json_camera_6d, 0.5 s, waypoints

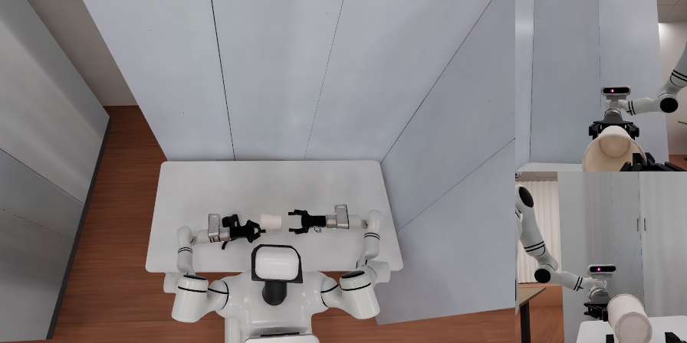R 140 208 1177, -99 3 10, 3 -88 48, 60. L 24 240 1172, 99 -12 -5, 8 87 -49, 5. Camera 1398, -1 -48 -88
{"right": {"position": [0.140, 0.208, 1.177], "rotation": [-0.101, -0.477, -0.873, 0.026, -0.878, 0.477], "gripper": 0.060}, "left": {"position": [0.024, 0.240, 1.172], "rotation": [-0.101, -0.478, -0.872, 0.076, 0.871, -0.486], "gripper": 0.005}}

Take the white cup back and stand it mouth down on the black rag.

{"right": {"position": [0.094, 0.208, 1.180], "rotation": [-0.101, -0.477, -0.873, 0.027, -0.878, 0.477], "gripper": 0.060}, "left": {"position": [0.024, 0.240, 1.172], "rotation": [-0.100, -0.478, -0.873, 0.077, 0.871, -0.485], "gripper": 0.000}}
